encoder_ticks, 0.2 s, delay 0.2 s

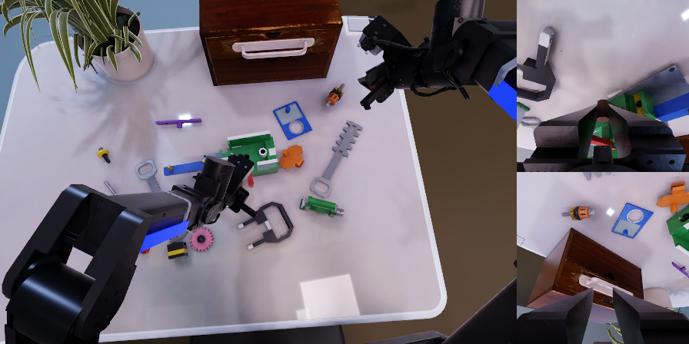R joints -12 115 94 -31 -23 -40, 524 -305 269, 54 28 -79, -56 83 -8, 22. L joints -33 135 70 12 5 11, 392 -1 52, 35 -34 -87, 70 72 0, 15. Camera 206 -40 759, 30 -3 -95, -16 -99 -2
1910,3355,3121,1692,1784,1590,22,1669,3583,2843,2180,2110,2170,15

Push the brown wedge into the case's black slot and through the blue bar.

1910,3355,3121,1692,1784,1590,22,1680,3597,2879,2167,2111,2180,0
